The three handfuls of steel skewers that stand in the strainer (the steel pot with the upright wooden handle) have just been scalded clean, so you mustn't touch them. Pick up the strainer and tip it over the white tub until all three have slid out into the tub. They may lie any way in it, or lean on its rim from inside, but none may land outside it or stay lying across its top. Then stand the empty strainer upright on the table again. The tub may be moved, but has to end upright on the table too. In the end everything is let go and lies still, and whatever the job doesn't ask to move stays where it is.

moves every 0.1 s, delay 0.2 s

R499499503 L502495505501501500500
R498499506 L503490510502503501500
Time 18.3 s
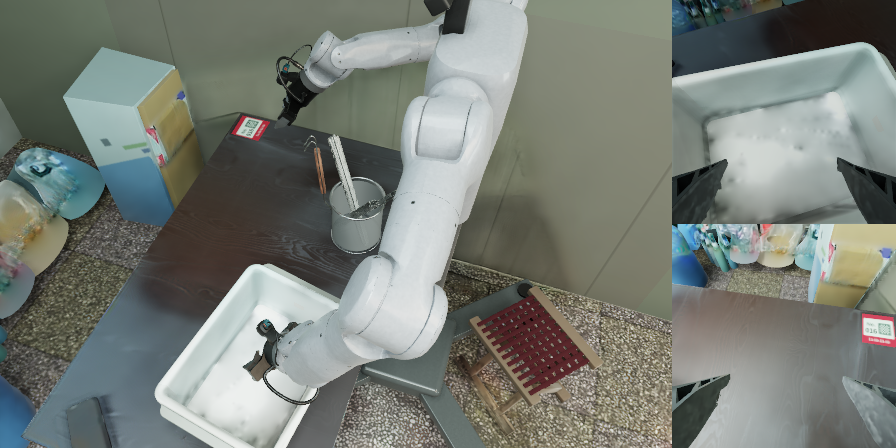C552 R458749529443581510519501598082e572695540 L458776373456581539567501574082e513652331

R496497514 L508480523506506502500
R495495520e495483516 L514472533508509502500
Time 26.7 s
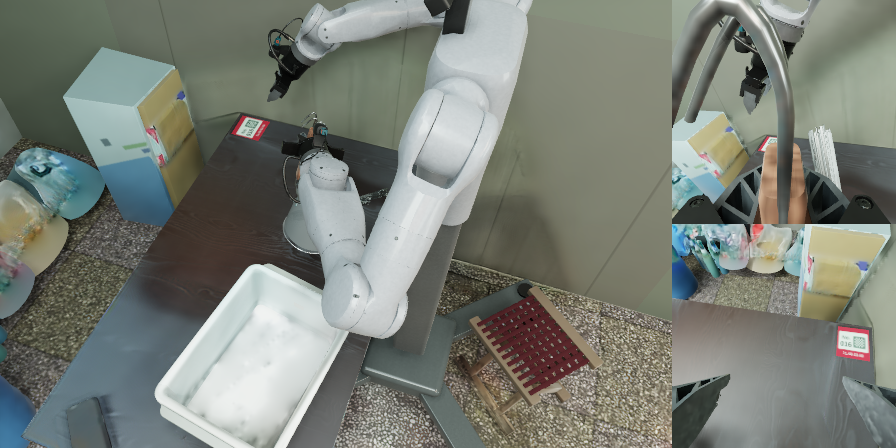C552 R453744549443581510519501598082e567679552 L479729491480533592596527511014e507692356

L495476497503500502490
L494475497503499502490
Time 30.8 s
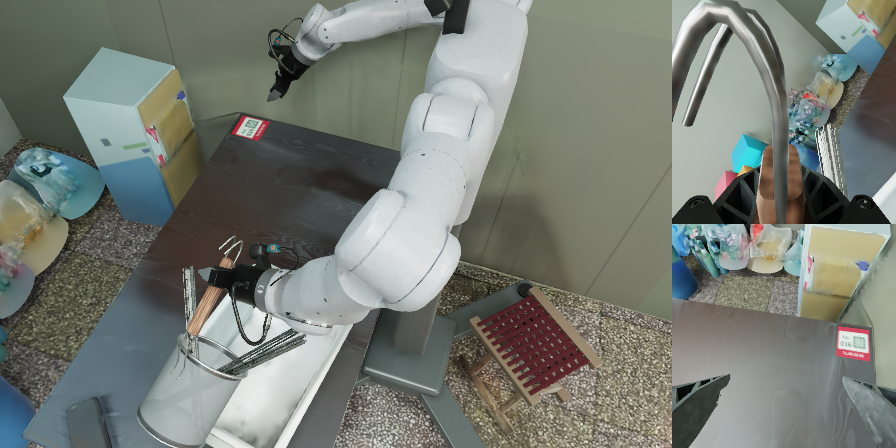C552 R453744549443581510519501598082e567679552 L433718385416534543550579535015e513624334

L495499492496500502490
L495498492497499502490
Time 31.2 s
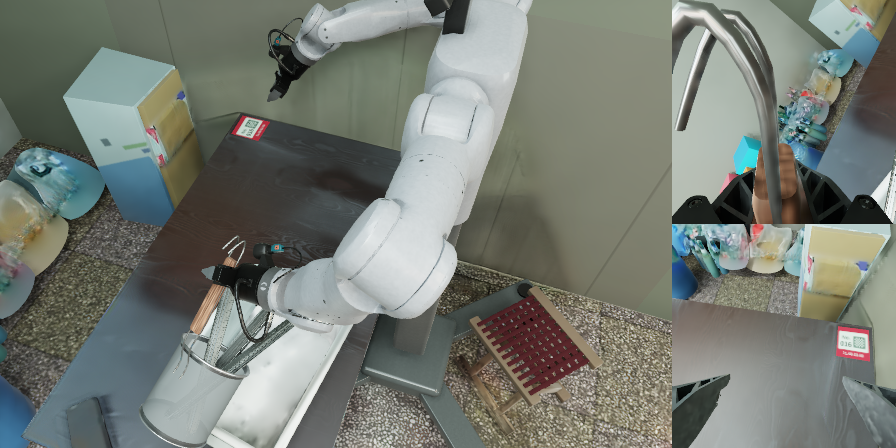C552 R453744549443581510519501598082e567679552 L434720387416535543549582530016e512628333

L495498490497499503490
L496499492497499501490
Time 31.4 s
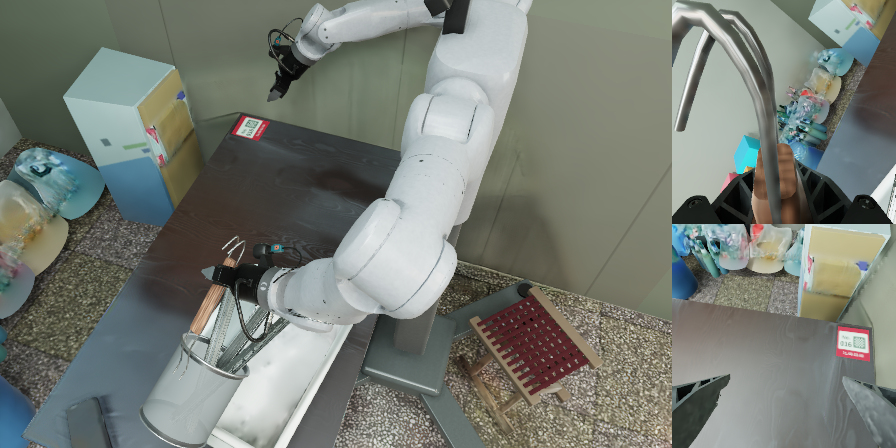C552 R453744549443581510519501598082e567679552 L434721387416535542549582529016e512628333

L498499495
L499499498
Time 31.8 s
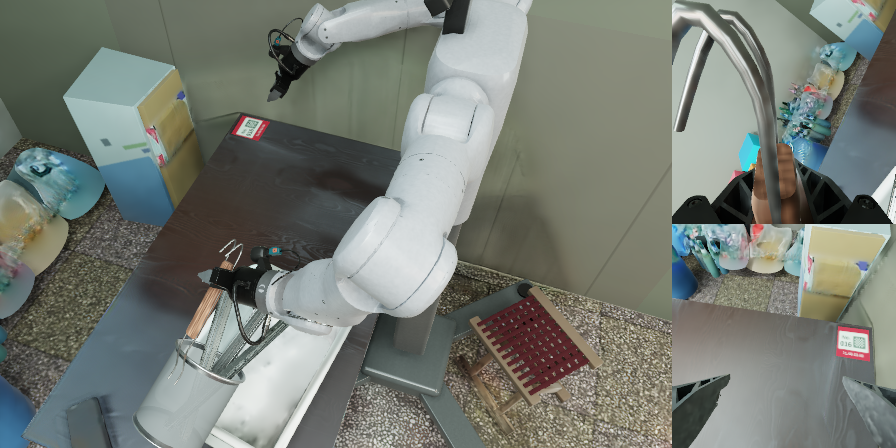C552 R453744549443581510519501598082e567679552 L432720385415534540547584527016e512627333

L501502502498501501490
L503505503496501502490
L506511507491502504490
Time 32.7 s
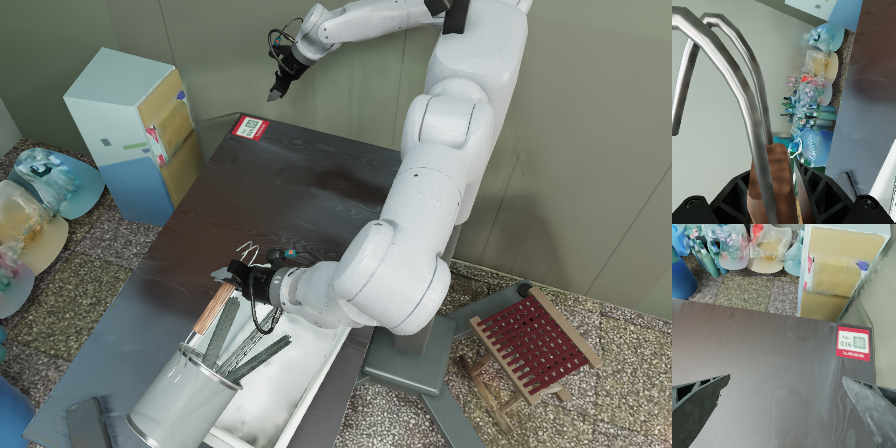C552 R453744549443581510519501598082e567679552 L437728390414535537538592502018e512637332

L513523516487502506480
L513525516487501507479
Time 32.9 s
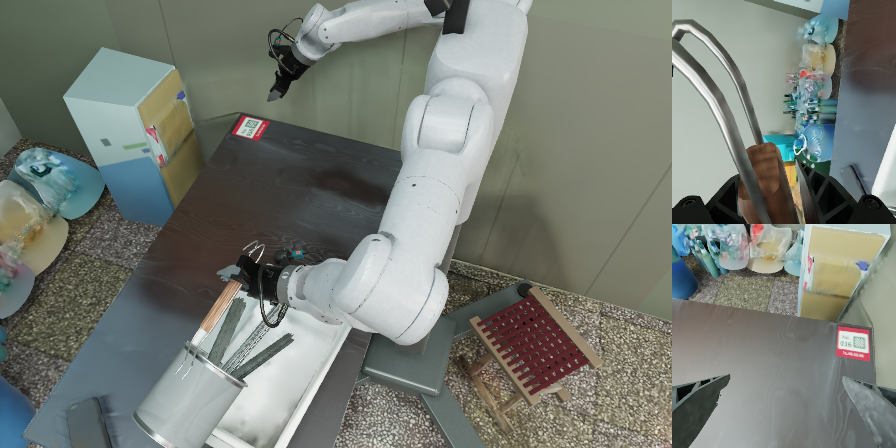C552 R453744549443581510519501598082e567679552 L439732392413534535534594493021e512643331

L513527516487501507478
L513530516487501507478
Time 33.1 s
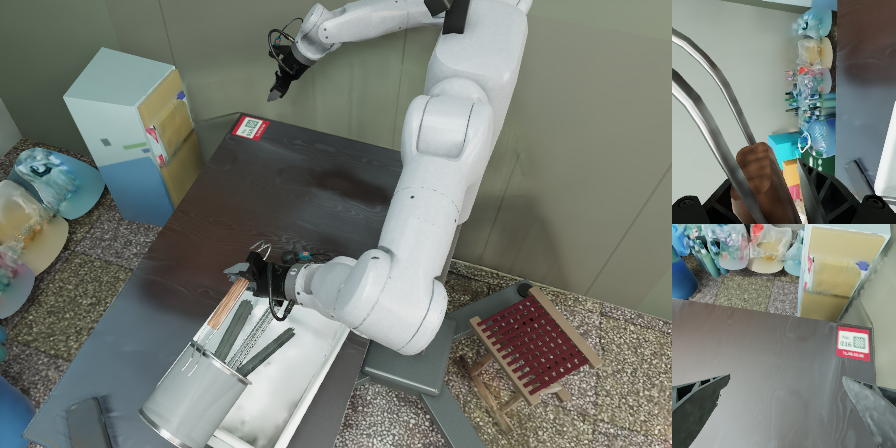C552 R453744549443581510519501598082e567679552 L441736396411533533529594483023e513651331

L512531517487500507477
L510531517487500507490
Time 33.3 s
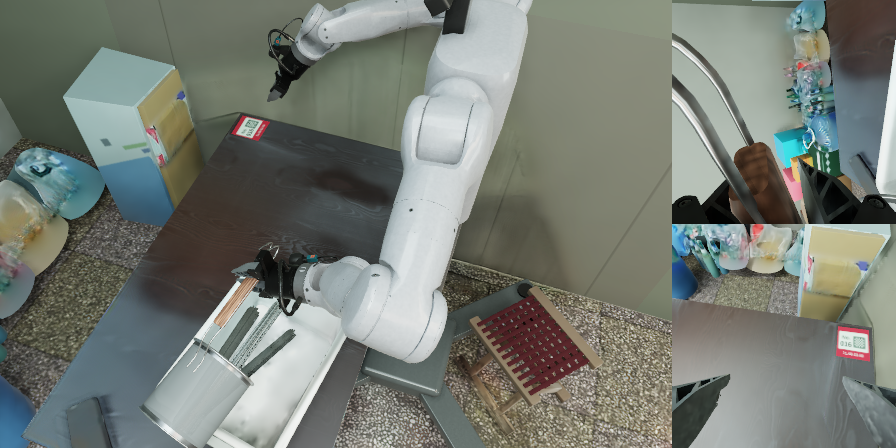C552 R453744549443581510519501598082e567679552 L443740398410532531525594476023e514657332

L510532516487500506490
L505534508486500506490
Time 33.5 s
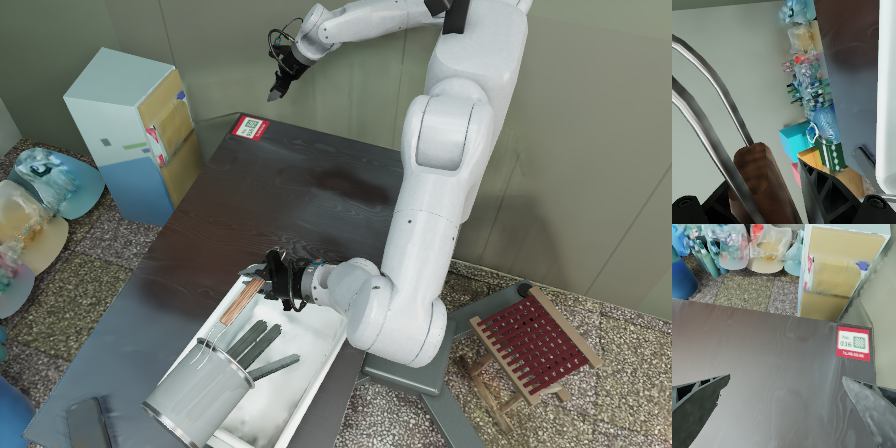C552 R453744549443581510519501598082e567679552 L445747401408529528518592464023e516669335

L501536502486499505490
L490534486485498505490
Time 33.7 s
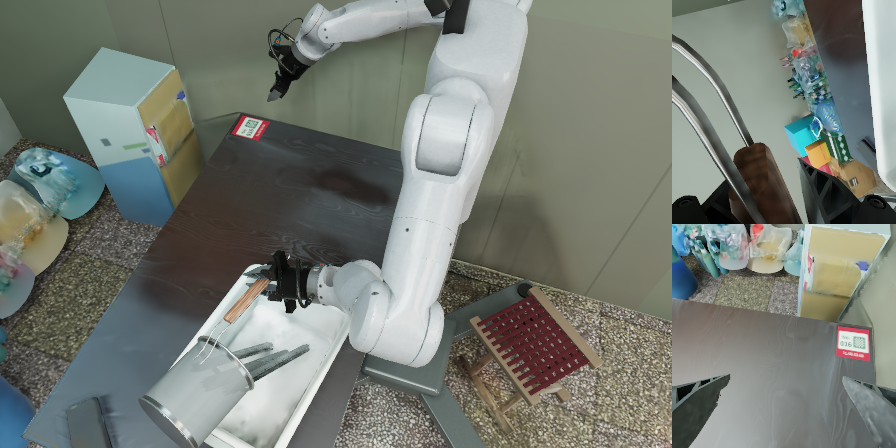C552 R453744549443581510519501598082e567679552 L446752403407527526514589457023e517675337

L481531476484498505490
L473521464487498503490
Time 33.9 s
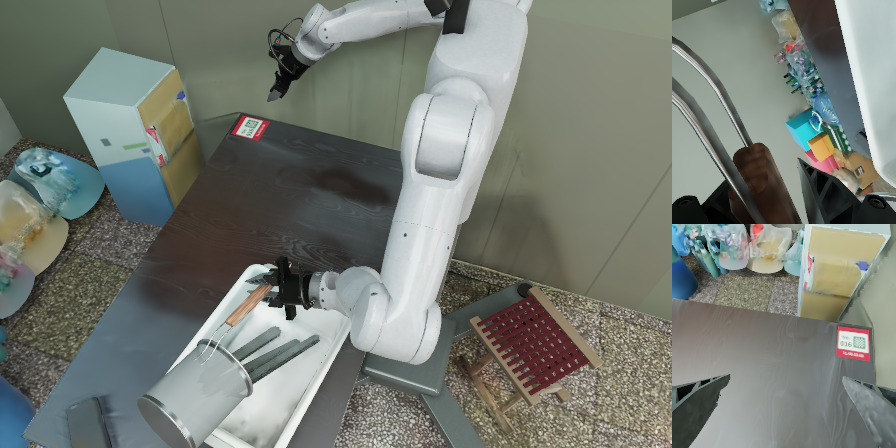C552 R453744549443581510519501598082e567679552 L446759403406526523511585448023e517681341

L470511460491498502490
L468500457494498501490
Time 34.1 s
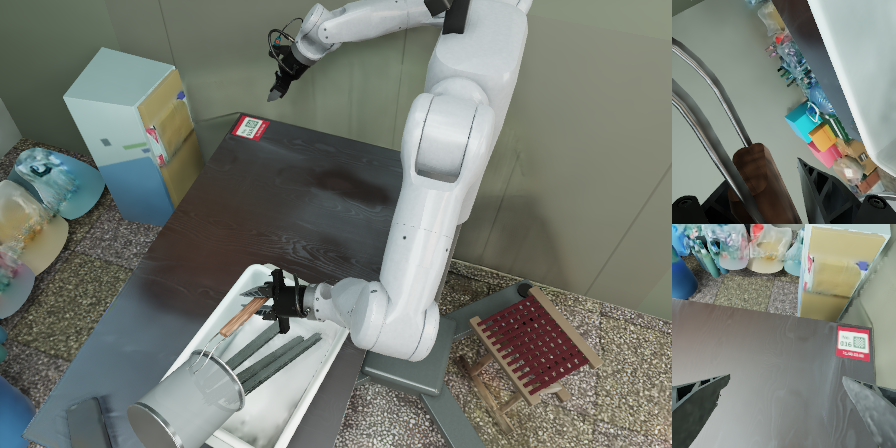C552 R453744549443581510519501598082e567679552 L441766397405525519508578438023e517685344

L469493458496498500490
L478492469
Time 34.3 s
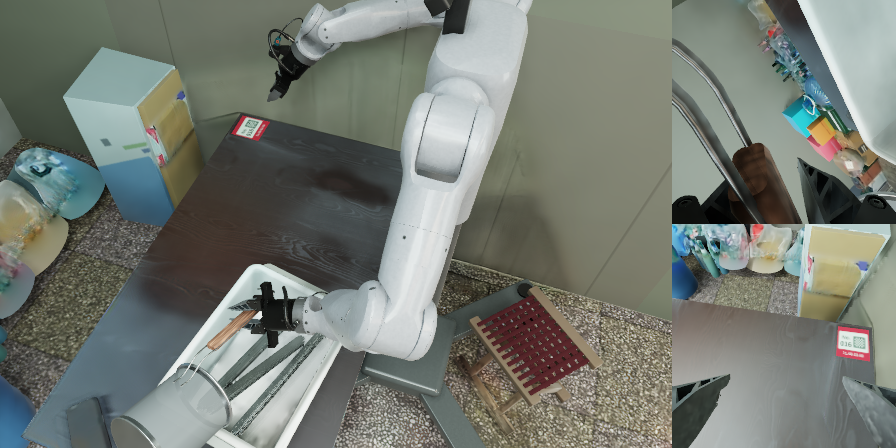C552 R453744549443581510519501598082e567679552 L435767389405525517508575435023e516684344

L486494479
L495499491
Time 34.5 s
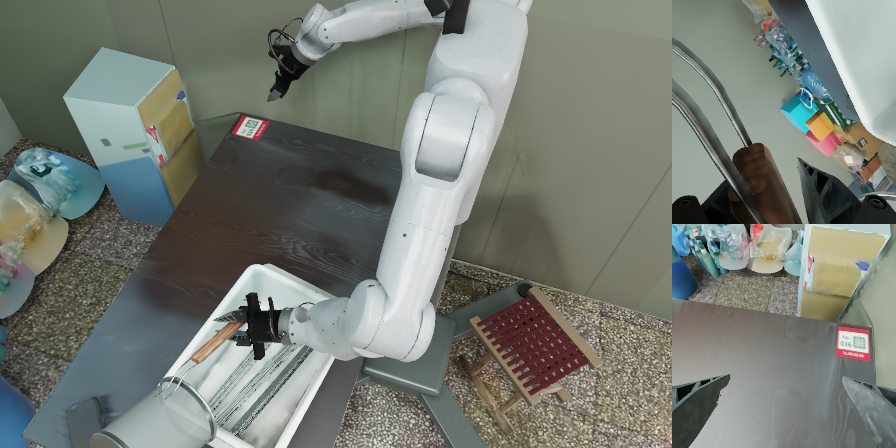C552 R453744549443581510519501598082e567679552 L429765382404525516508574433023e515682342

L500502495e505500498
L502503498e505501499
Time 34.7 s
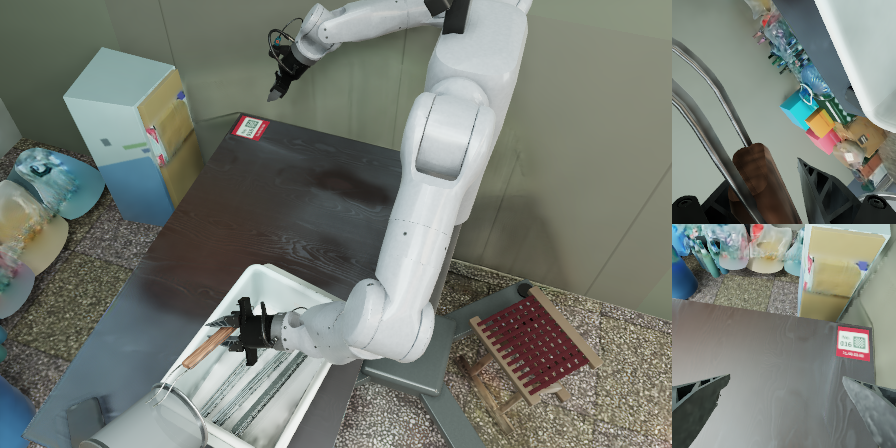C552 R453744549443581510519501598082e567679552 L426764379404525516508574433023e515680341

L504505497
L505507498
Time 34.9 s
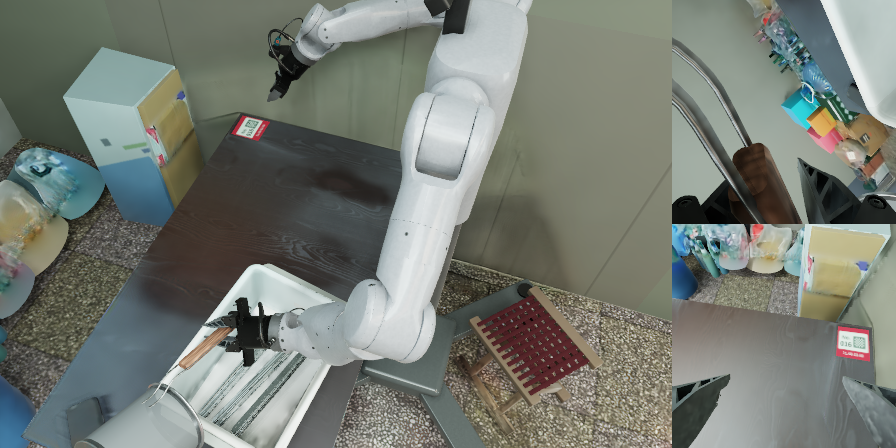C552 R453744549443581510519501598082e567679552 L425763379404524516507574433023e515680341

L504506498
L503504499
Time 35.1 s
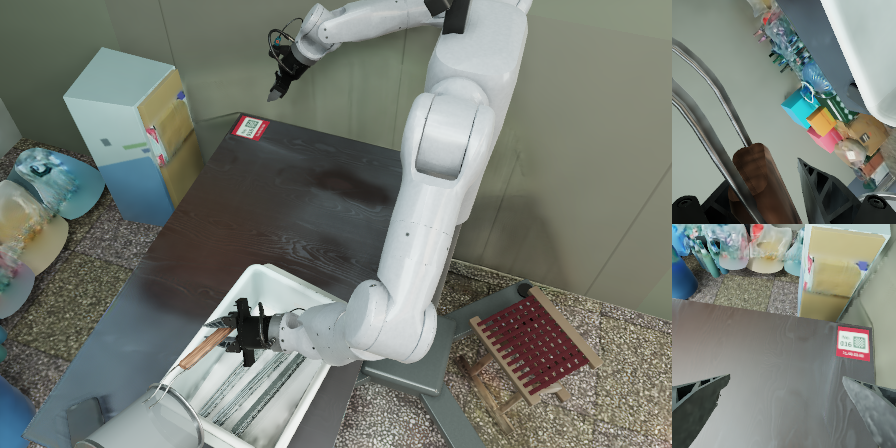C552 R453744549443581510519501598082e567679552 L426763378404524515508574433023e515680341

L502502499
L502501499
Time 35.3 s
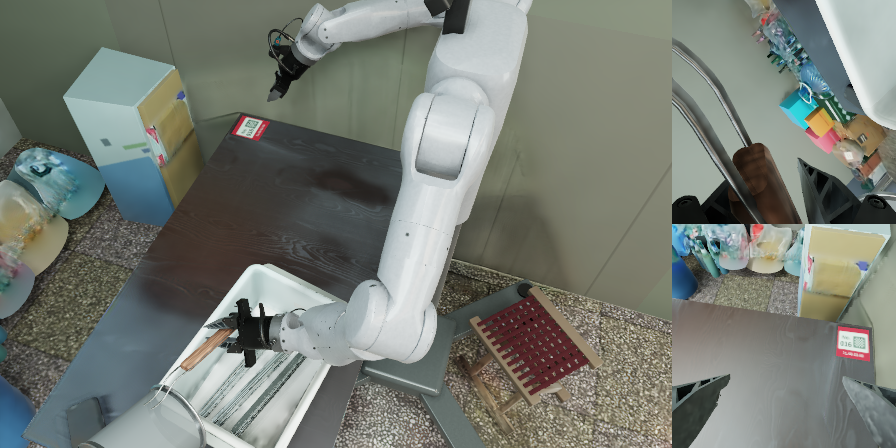C552 R453744549443581510519501598082e567679552 L426764378404525515509574433023e515680341

L501501500
hold
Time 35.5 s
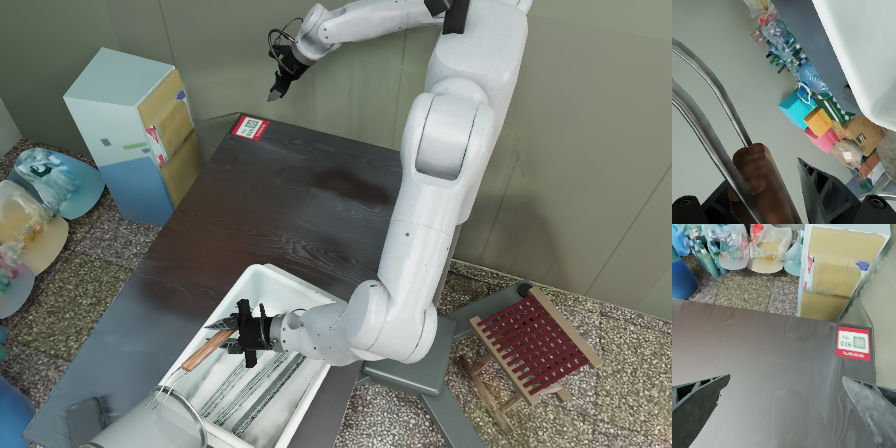C552 R453744549443581510519501598082e567679552 L426764378404525515509574433023e516680341

hold
hold
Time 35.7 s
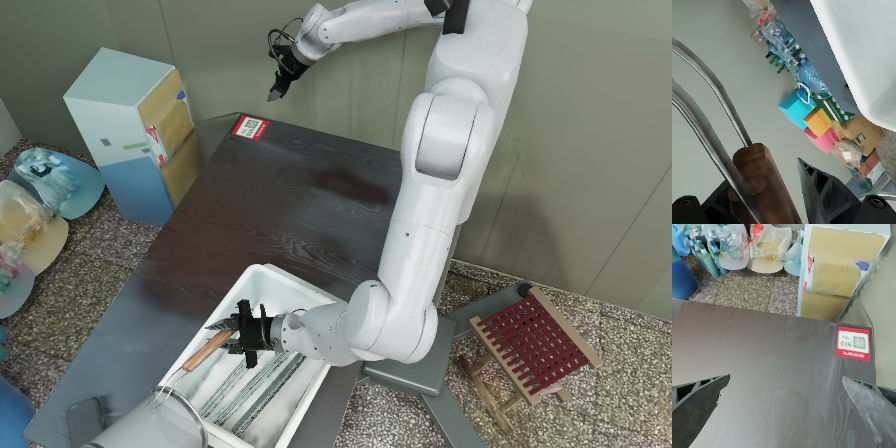C552 R453744549443581510519501598082e567679552 L427764378404525515509573433023e516680341

hold
L497493499501500499490
L495487498503500498490
L487471495507501497490
L482459493510501496490
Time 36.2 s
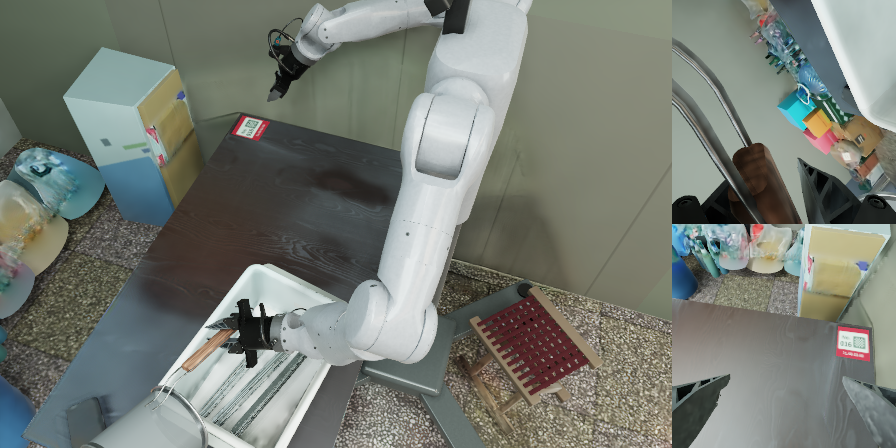C552 R453744549443581510519501598082e567679552 L426763378405526515510574434023e515679340

L474445491513500495490
L469439492516499494490
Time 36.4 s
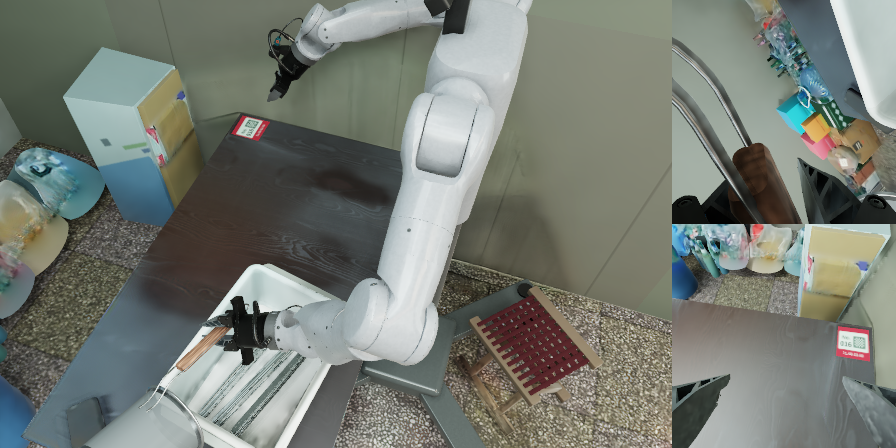C552 R453744549443581510519501598082e567679552 L424758377406529517512578438023e514673337

L463437494518499494490
L459438496519498494490
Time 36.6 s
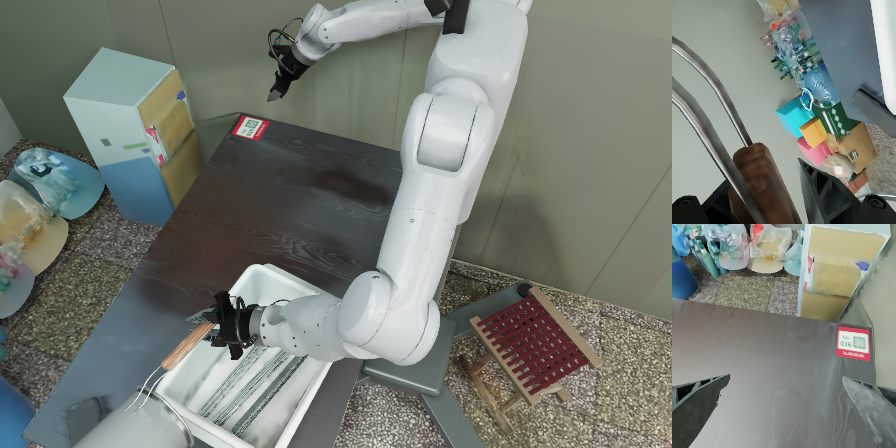C552 R453744549443581510519501598082e567679552 L419748375407532519517583447023e513663334

L453440498520496494490
L449444500522495494490
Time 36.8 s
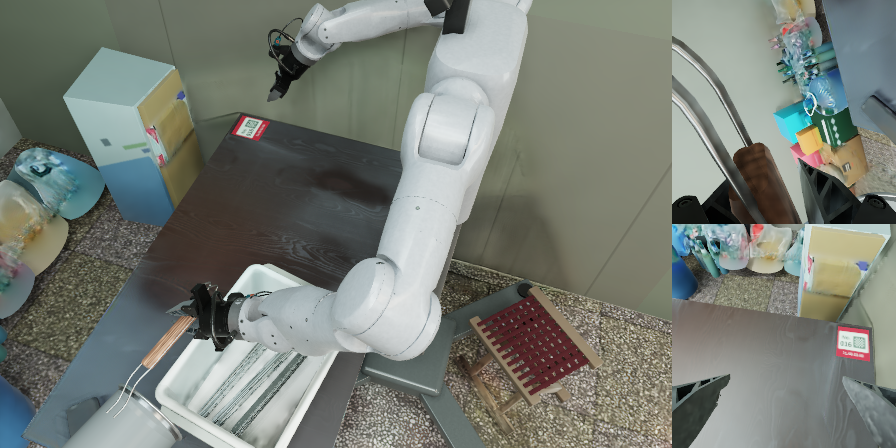C552 R453744549443581510519501598082e567679552 L414740374408534522522587456023e512655332

L443449502522494495490
L439452503521492496490
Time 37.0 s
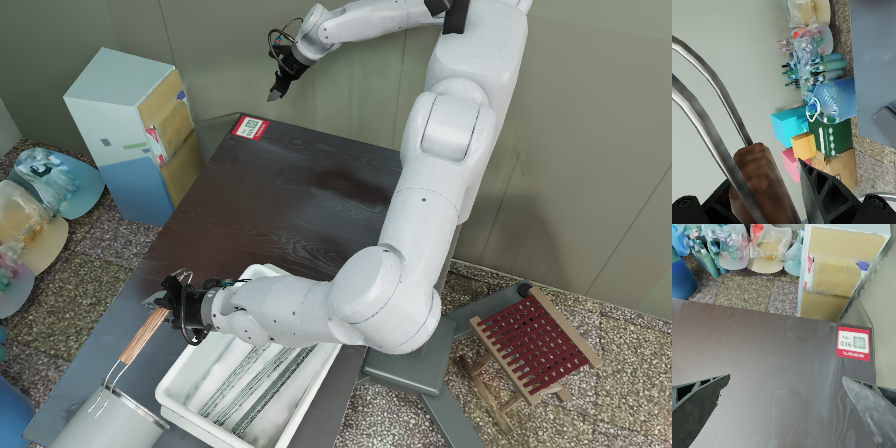C552 R453744549443581510519501598082e567679552 L403727374410537525531592474023e511649332

L437456506524489496490
L437459509526488496490
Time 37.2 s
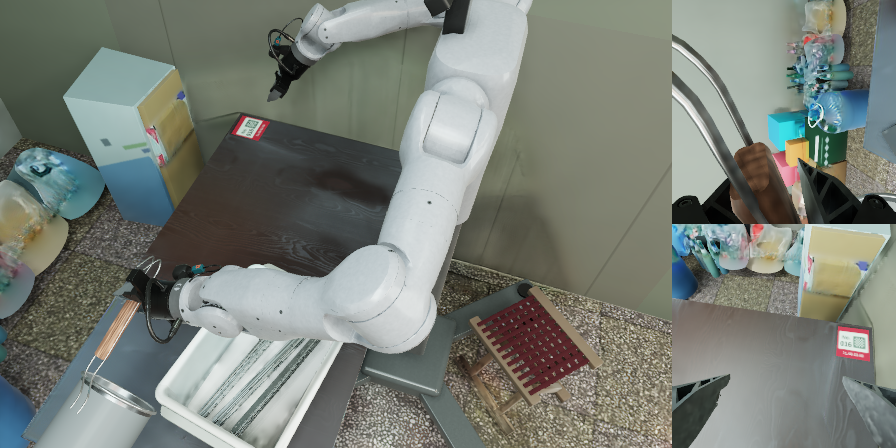C552 R453744549443581510519501598082e567679552 L392719373411538525537592489023e510651333

L443465510527487497490
L449469510528486498490
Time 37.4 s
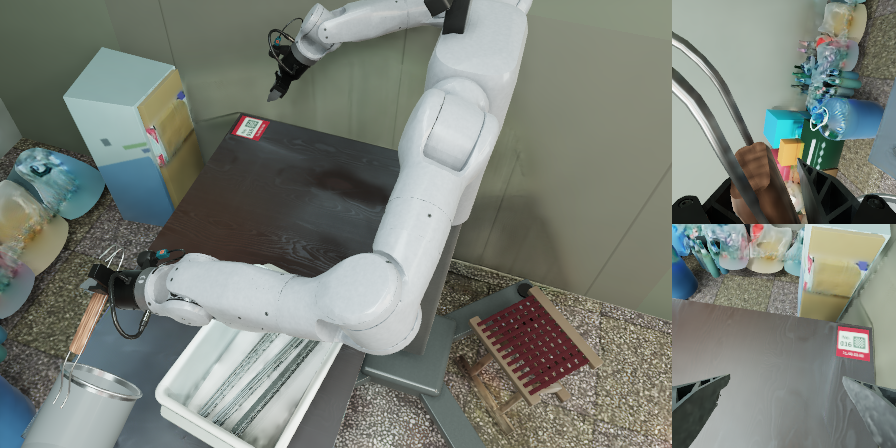C552 R453744549443581510519501598082e567679552 L380712374411539524541591507022e507658335

L465481511528486497490
L476489512528485497490
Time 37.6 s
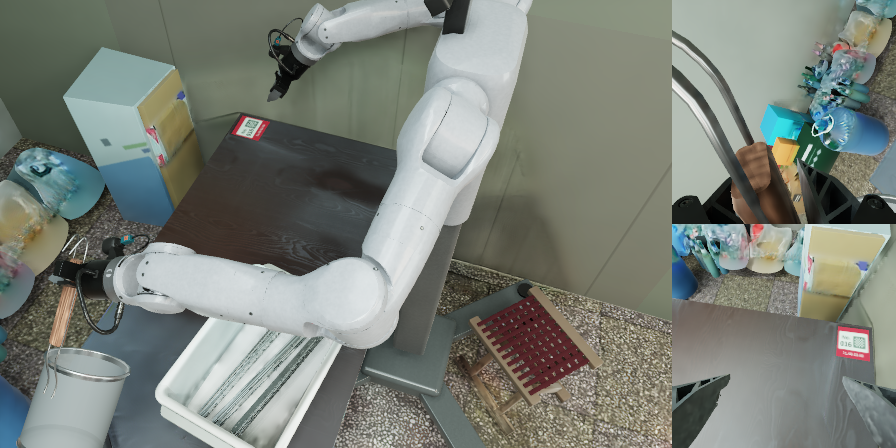C552 R453744549443581510519501598082e567679552 L372708375410538522542588523022e503664339

L488502515527485498490
L494508518527485499490
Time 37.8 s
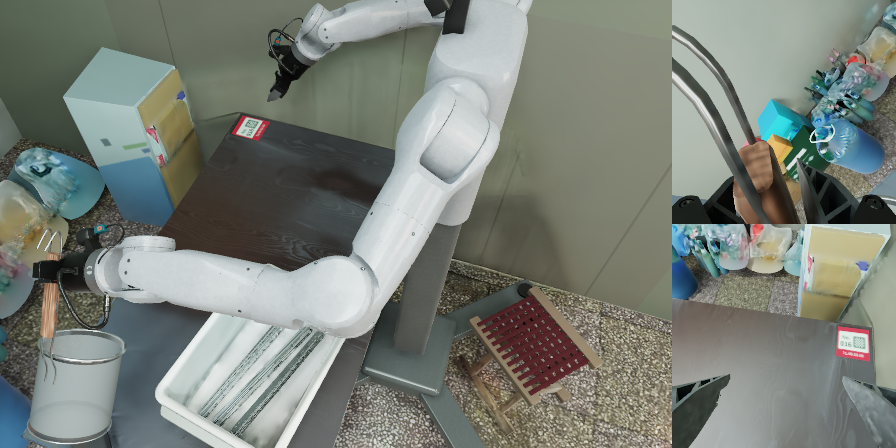C552 R453744549443581510519501598082e567679552 L364705376409536519541580544022e498670345

L500518522527486499482
L502523525527485500483
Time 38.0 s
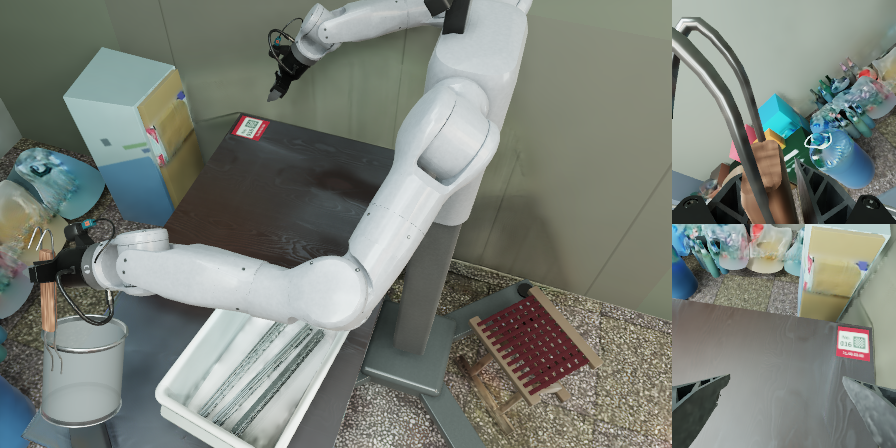C552 R453744549443581510519501598082e567679552 L361706378407535513534566567018e496675349

L505529528527485500485
L506534531527485500486
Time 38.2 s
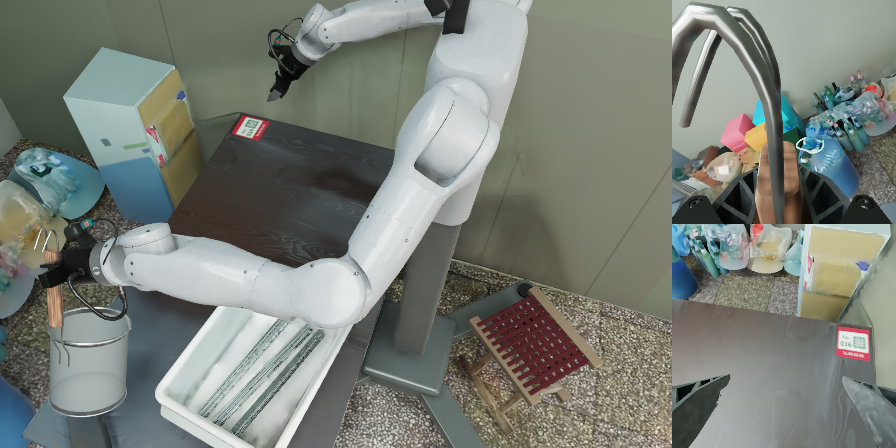C552 R453744549443581510519501598082e567679552 L361710381406534508526552582015e497681354

L512541528527485501486
L517548525527484502490
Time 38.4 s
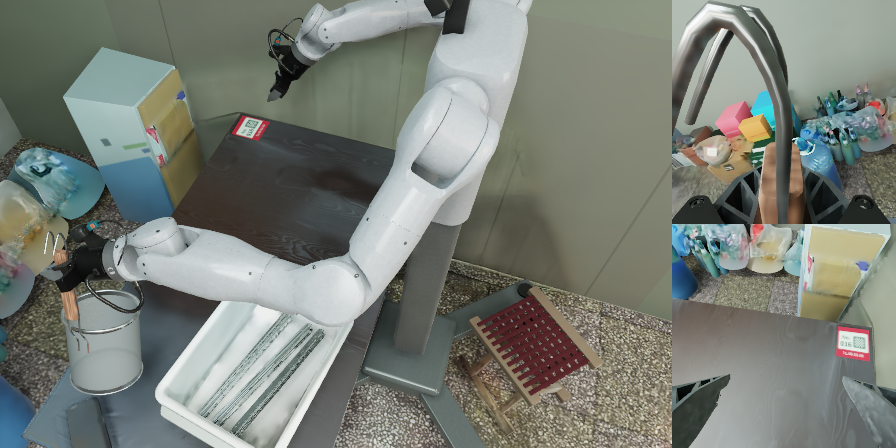C552 R453744549443581510519501598082e567679552 L362715384406533505518540590014e497687358

L525553519522487502490
L530552515519489502490
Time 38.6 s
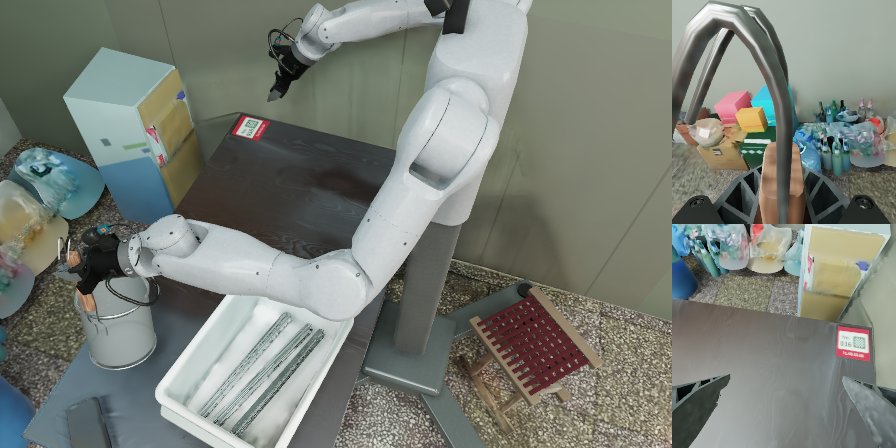C552 R453744549443581510519501598082e567679552 L364722389405532500507523597014e499694365

L527543508514492501490
L522534507510495501490e515510507
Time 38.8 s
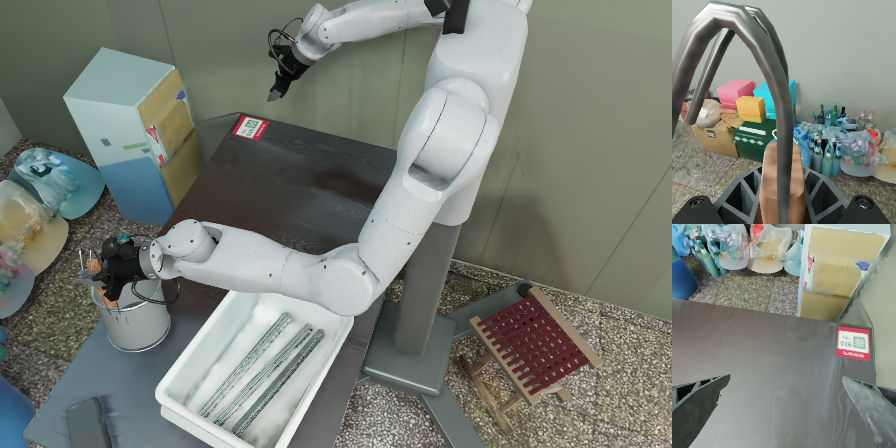C552 R453744549443581510519501598082e567679552 L370736393405531494495504600014e505701373

L514519504507496502490e508505502
L509511504504498502490
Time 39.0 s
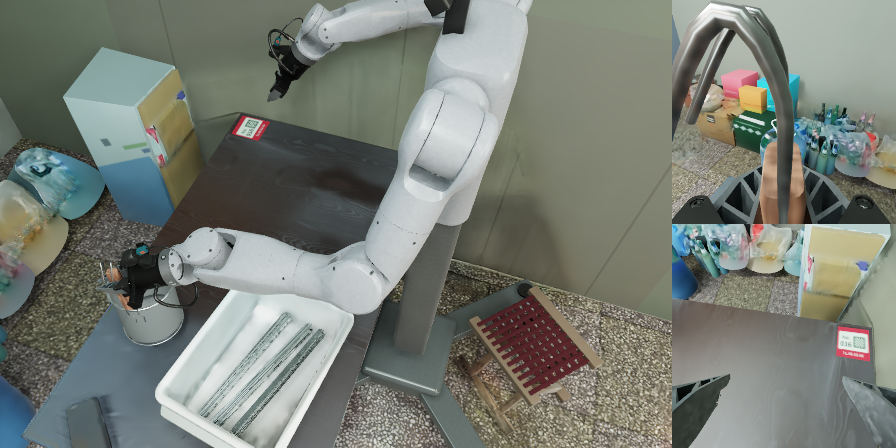C552 R453744549443581510519501598082e567679552 L375745394406532492490496599014e509704375

L503502504503500501490
L500498503
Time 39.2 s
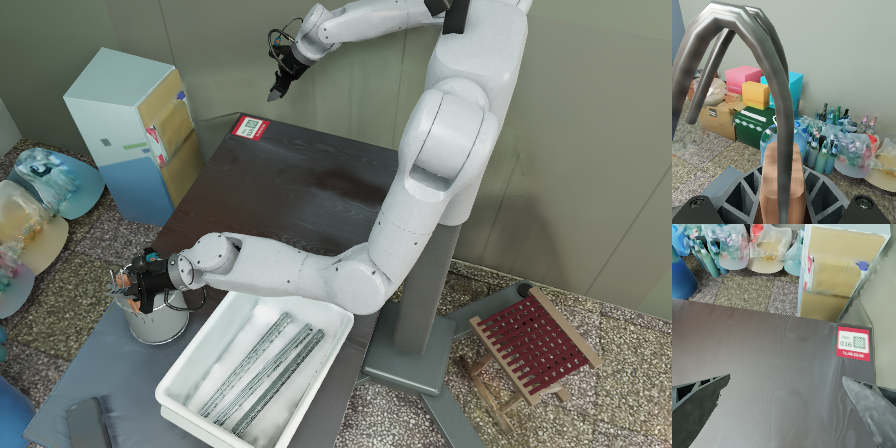C552 R453744549443581510519501598082e567679552 L378748394406532490487493599014e510705376

L498495503
L498493503
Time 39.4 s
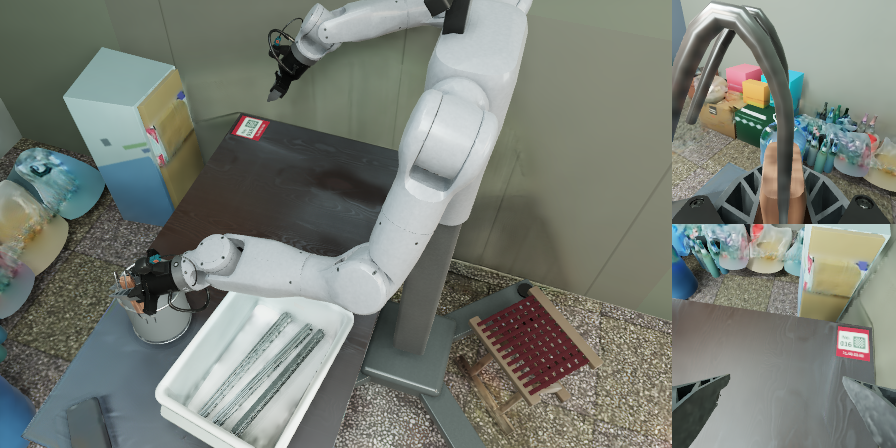C552 R453744549443581510519501598082e567679552 L379750394406532490487492599014e511705376

L498494503
L498495502
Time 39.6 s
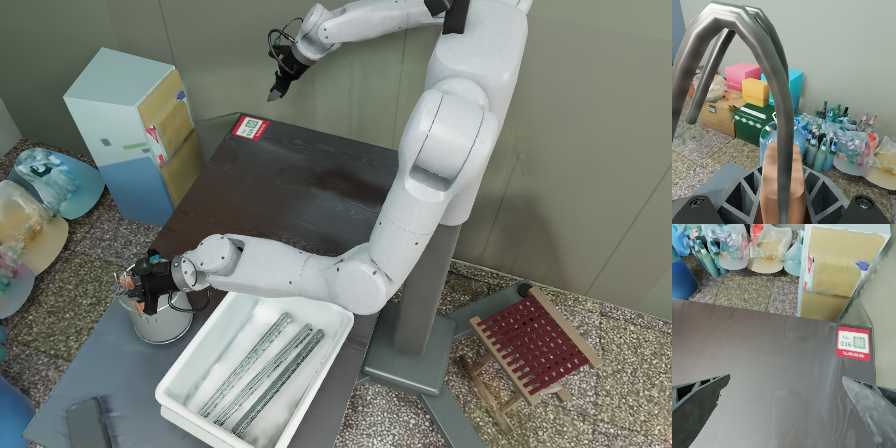C552 R453744549443581510519501598082e567679552 L379750395406533490487492599014e511705376

L499498501
L499498501
